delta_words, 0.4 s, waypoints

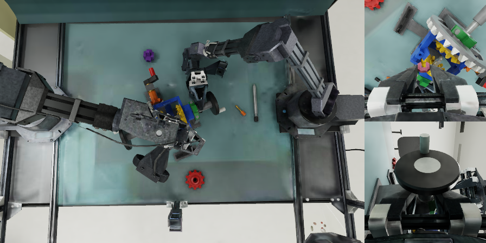R 72 708 167, 14 -14 -98, -2 -99 14, 25. L -1 625 72, 7 99 12, -85 0 53, 21. Camera 797, 2 99 16, 100 -2 0

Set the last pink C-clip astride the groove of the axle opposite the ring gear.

R right 0 tipaway 0 open 1 L left 16 up 2 away 43 cw 30 close 10
